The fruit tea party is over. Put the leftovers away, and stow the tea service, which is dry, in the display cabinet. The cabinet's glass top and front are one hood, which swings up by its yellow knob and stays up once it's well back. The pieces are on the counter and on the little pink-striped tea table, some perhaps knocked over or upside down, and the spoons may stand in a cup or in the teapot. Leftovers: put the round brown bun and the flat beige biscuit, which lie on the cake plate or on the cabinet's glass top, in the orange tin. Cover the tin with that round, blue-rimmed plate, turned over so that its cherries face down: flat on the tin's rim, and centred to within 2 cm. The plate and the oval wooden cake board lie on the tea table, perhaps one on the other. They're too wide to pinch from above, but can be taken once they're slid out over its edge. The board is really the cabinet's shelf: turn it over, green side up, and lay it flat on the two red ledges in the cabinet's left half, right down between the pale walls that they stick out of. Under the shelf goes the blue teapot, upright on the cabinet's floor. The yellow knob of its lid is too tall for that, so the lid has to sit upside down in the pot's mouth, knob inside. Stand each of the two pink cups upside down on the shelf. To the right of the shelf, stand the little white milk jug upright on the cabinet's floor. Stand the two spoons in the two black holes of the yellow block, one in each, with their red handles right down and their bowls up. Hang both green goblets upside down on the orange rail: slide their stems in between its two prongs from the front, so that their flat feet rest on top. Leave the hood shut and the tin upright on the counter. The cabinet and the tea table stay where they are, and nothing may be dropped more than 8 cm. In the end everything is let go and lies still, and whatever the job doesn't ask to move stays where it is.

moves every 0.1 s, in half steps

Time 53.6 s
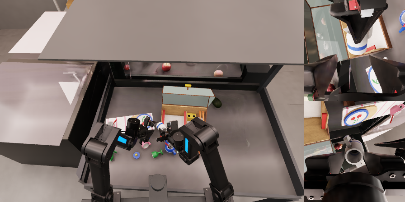C555 R509733365452542577413466463043 L498726364561557555471581449056

R547548515490472469490 L489498481481498509500
R553552513490468467490 L497514484473496511500
R554554509490468467490 L501524486471496512500
R534538502493476478490 L501520490478496509500
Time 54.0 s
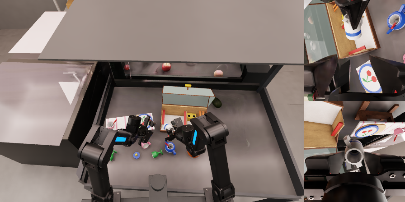C555 R520741368449555566415479452043 L498727361557567547467571438056

R534540500493476478490 L504528494479496509500
R544548502491472476490 L506540494475494511500
R540540502491478479490 L506534494479494509500
R542542500491478478490 L508540494479494509500
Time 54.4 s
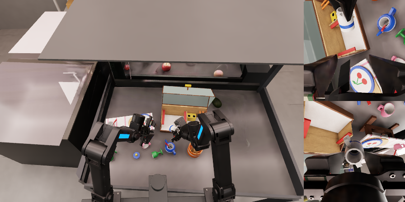C555 R528748370449564557419488442043 L499732361553575540465562429056

R544548500489472475490 L514550499475494511500
R540542500491478481490 L512544497479496509500
R542544496489476479490 L512550495478494509500
R544546498489470477490 L518560499475494511500
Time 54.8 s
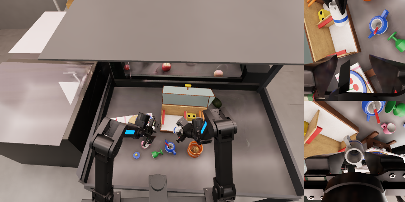C555 R536755371452574547427495432043 L503740361548582531464551421056

R536538498491476481490 L514550497479496509500
R540542494489476479490 L514554495477494511500
R546546498487472477490 L520564501473492513500
R536536498489478481490 L514554495479496511500
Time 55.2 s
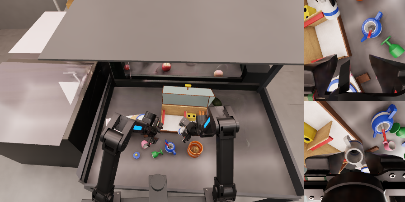C555 R544762373456582537436501423043 L507750362543588521464538415056

R540538498489476479490 L513556491477496511473
R544544504487472475490 L516564499473494513473
R554548509486468471490 L522574495469492514484
R556548509484468469490 L519572487467492516500
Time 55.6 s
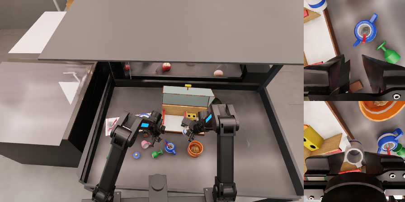C555 R553769377465590526450506413043 L511761363537592509464523410030

R548544511482466469490 L513564487469494514500
R543540514482466469490 L509558486471494514500
R535532518482468471490 L505548484473494513500
R531530522482468471490 L505540482475496513500
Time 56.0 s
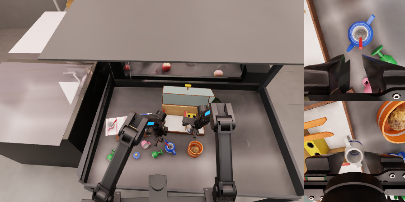C555 R561776384480597514470508405043 L515770364531595496465508407030

R523522521481470473490 L501528484479496509500
R515516517483474477490 L495520482484496507500
R509512511483480483490 L495516484488496507500
R506510496486488491490 L495512486490498505500
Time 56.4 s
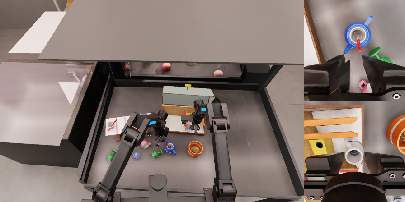C555 R564778390493599507484506401043 L515772363529595491466501406030

R504508494488492493490 L495514486490498505500
R502506498488492493490 L495514486490498505500
R502504502490490491490 L495516486490498505500
R500504498490492493490 L495514486492498506500
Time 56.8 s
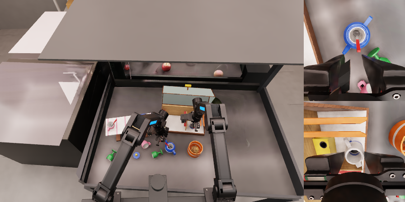C555 R564778393497600505489505401043 L515773363528595488467498406030

R500506496490492495490 L495512486492498504500
R500506496490494495490 L495510486494498504500
R500504494490494495490 L495508488494498504500
R500504492490496495490 L495508488494500504500
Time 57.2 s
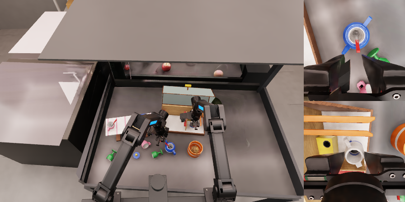C555 R565778395500600504492504400043 L515773363528595487467497406030

R501504490492496498490 L495508488494500504500
R501506488492496500490 L495508490
R499506486492498500490 L498504494
R499506486492498500490
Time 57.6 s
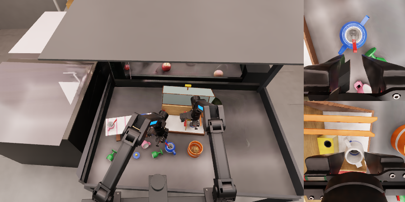C555 R565778396501600503494503400043 L515774362527595485467495406030

R499504486492500500490
R501504486494500502490
R501504488
R500502492
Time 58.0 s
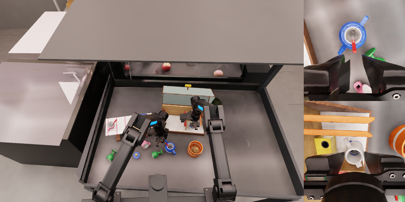C555 R565778394501600501494501400043 L515774361527595485467494406030

R498500496
R498502496
hold
hold
